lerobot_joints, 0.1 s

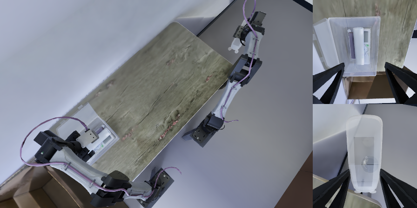R joints -69 145 136 -44 0 3, 224 -823 122, 21 -56 -80, -95 -32 -3, 61. L joints 13 120 121 -93 8 105, 383 293 198, -1 -14 -99, -100 3 0, 89. Camera 137 68 990, 18 -19 -96, -72 -69 0
{"right_j1.pos": -69.4, "right_j2.pos": 145.4, "right_j3.pos": 136.2, "right_j4.pos": -44.0, "right_j5.pos": 0.1, "right_j6.pos": 2.7, "right_grip.pos": 68, "left_j1.pos": 12.7, "left_j2.pos": 119.8, "left_j3.pos": 120.8, "left_j4.pos": -92.9, "left_j5.pos": 7.7, "left_j6.pos": 104.8, "left_grip.pos": 100}

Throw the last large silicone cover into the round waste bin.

{"right_j1.pos": -73.9, "right_j2.pos": 148.6, "right_j3.pos": 140.6, "right_j4.pos": -41.7, "right_j5.pos": 0.1, "right_j6.pos": 0.3, "right_grip.pos": 64, "left_j1.pos": 12.7, "left_j2.pos": 119.8, "left_j3.pos": 120.8, "left_j4.pos": -92.9, "left_j5.pos": 7.7, "left_j6.pos": 104.8, "left_grip.pos": 100}
